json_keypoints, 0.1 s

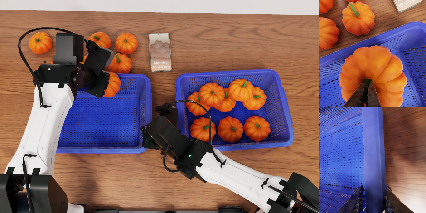R 267 65 94, 50 49 -71, 1 -82 -57, 17. L 393 198 178, 42 -22 -88, -41 -91 3, 5. Camera 46 35 896, 35 -1 -94, 1 -100 1
{"right": {"points": [207.4, 5.7, 179.9, 267.1, 80.2, 104.7, 267.3, 49.9, 83.9]}, "left": {"points": [342.8, 224.7, 283.6, 388.0, 186.9, 178.4, 398.2, 209.5, 177.5]}}

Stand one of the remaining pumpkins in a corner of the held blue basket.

{"right": {"points": [207.0, 5.2, 182.9, 266.9, 73.4, 103.8, 267.1, 57.0, 92.3]}, "left": {"points": [323.4, 177.2, 256.0, 368.1, 140.7, 150.3, 376.8, 158.6, 149.7]}}
